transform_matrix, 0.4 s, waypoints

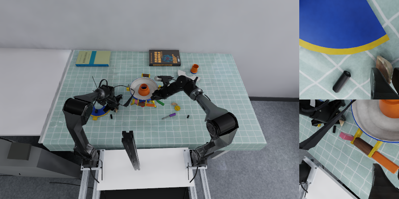R 281 -52 210, 11 60 -79, 42 -75 -51, 24. L 309 205 23, 1 -3 -100, 73 -68 3, 19. Camera -194 -8 968, 52 -2 -85, -1 -100 2
right matrix: 0.901 0.420 0.106 0.281 0.280 -0.751 0.598 -0.052 0.331 -0.509 -0.794 0.210; gripper: 0.024
left matrix: 0.681 0.732 0.010 0.309 0.732 -0.681 -0.031 0.205 -0.016 0.029 -0.999 0.023; gripper: 0.019

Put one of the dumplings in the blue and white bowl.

right matrix: 0.901 0.421 0.104 0.281 0.281 -0.751 0.598 -0.052 0.330 -0.509 -0.795 0.210; gripper: 0.025
left matrix: 0.681 0.732 0.012 0.310 0.732 -0.681 -0.031 0.205 -0.015 0.030 -0.999 0.063; gripper: 0.000
